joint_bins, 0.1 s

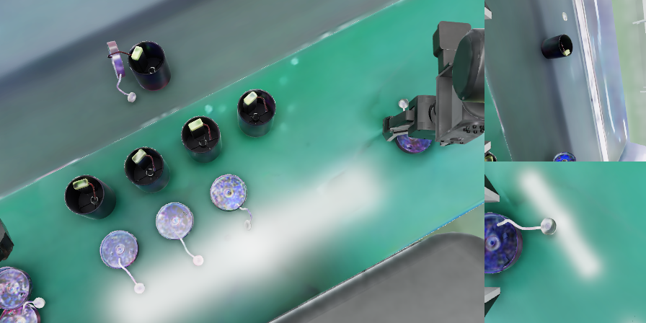R joints 57 -163 11 -135 169 -18 5, 233 -325 13, 1 0 -100, -50 -87 0, 84. L joints 24 19 31 -151 15 69 -29, 364 344 167, 80 -17 -57, -23 -97 -3, 107. Camera 153 33 786, 21 -9 -97, -42 -91 0

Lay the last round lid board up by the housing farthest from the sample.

129 126 128 128 127 127 130 112 128 128 128 128 128 128 128 255
